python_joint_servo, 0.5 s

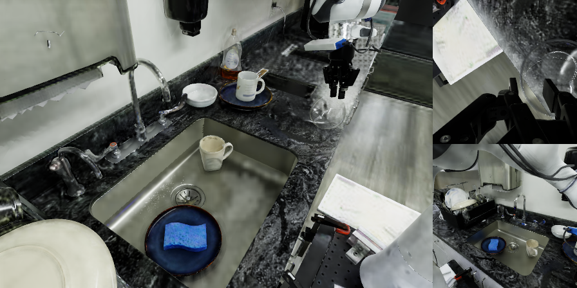R joints -18 19 -35 -106 4 102 70, 324 -412 284, -30 19 -94, 76 -54 -35, 34. Camera 204 447 693, 43 -62 -65, -79 -61 5
arm.servo_j([-0.315, 0.340, -0.605, -1.855, 0.075, 1.782, 1.218])
arm.gripper.move(0.034)

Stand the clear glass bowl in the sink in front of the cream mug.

arm.servo_j([-0.356, 0.405, -0.603, -1.778, 0.093, 1.725, 1.165])
